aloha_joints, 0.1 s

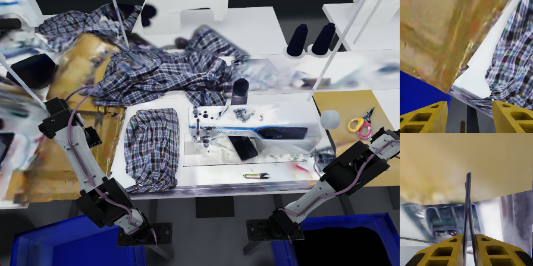R joints -60 116 93 -60 -8 40, 225 -594 81, 18 -2 -98, -97 16 -18, 10. L joints 34 85 95 -80 1 3, 258 421 260, 28 17 -95, 51 -86 0, 40. Camera -174 21 976, 55 0 -84, -3 -100 -2
[0.588, 1.492, 1.657, -1.401, 0.017, 0.060, 0.42, -1.055, 2.031, 1.616, -1.052, -0.142, 0.690, 0.10]

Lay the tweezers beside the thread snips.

[0.588, 1.492, 1.657, -1.401, 0.017, 0.060, 0.41, -1.050, 1.809, 1.437, -1.002, -0.198, 0.573, 0.00]
